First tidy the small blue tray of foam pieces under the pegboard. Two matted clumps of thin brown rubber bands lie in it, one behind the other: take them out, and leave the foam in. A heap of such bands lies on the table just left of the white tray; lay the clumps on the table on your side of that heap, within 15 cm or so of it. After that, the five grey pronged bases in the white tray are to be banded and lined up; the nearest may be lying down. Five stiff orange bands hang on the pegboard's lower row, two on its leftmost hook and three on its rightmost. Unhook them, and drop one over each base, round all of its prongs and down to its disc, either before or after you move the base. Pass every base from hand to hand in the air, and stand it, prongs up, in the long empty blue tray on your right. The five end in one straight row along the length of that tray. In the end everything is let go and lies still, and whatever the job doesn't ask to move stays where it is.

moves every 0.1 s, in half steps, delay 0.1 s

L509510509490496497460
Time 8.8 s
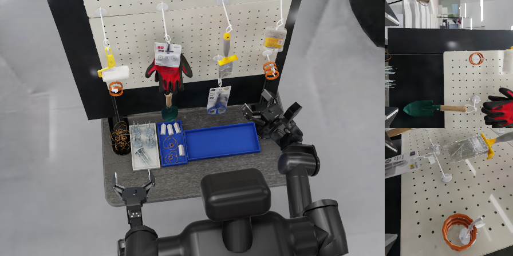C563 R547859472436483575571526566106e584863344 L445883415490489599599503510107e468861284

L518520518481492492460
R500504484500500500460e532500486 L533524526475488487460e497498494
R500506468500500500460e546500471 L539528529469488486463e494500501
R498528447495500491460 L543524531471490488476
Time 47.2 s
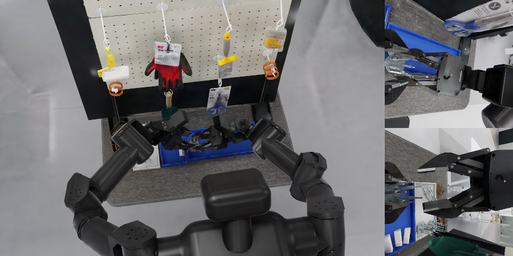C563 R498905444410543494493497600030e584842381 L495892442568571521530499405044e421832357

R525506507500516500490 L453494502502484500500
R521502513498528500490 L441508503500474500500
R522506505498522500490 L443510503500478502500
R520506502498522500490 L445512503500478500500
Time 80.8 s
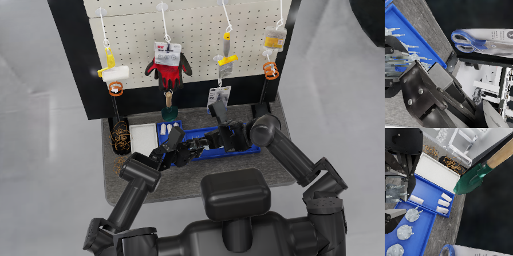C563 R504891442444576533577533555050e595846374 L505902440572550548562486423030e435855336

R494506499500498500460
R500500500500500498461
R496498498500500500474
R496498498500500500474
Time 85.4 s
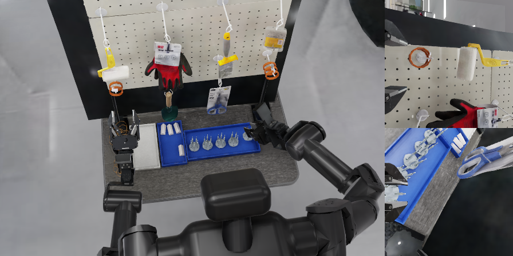C563 R551907461453571553575500566027e620838366 L440848450494454588600501508062e444862322

R498508500 L487490505506496501500
R498508500 L489492507504496498500
R498508500 L487492505504496498500
R498506498 L492494503
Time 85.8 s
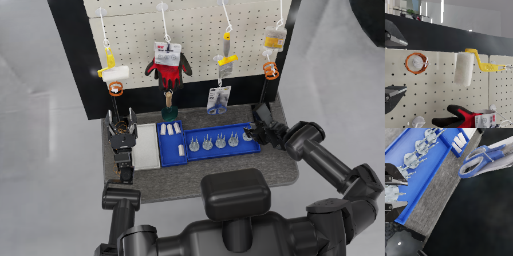C563 R551909462453571553575500566027e620839366 L438846451491451587599500511062e442862324

R498502498 L494498501
hold
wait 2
R502514500 L497494510
R502528502 L495490522
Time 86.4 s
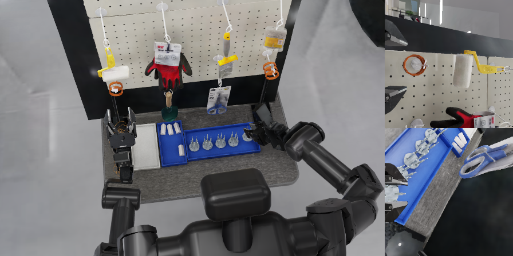C563 R551909462453571553575500566027e619839366 L437846451490450586599500511062e442861325

R502536500 L494482535
R500534500 L492478545
R502526500 L494474546
R502522498 L497476542e487484541
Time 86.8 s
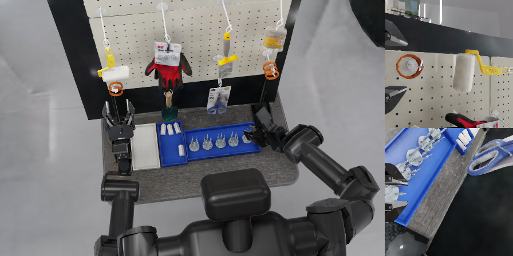C563 R552915462453571553575500566027e617841366 L435842458490450586599500512062e442860331

R500512498 L498482532e484484532
R498506498 L499486526
R500500500500500500518 L498492514500500500460
R500500500500500500518 L497498506500500500460
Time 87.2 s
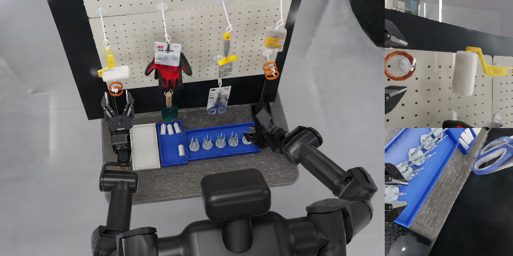C563 R552917462453571553575500566027e616842366 L435839464490450586599500512057e441858336

R502500500500500500516 L500502502500500500460
R502500500500500500505 L500502500500500500460
L502502500500500500460
L502502500500500500460
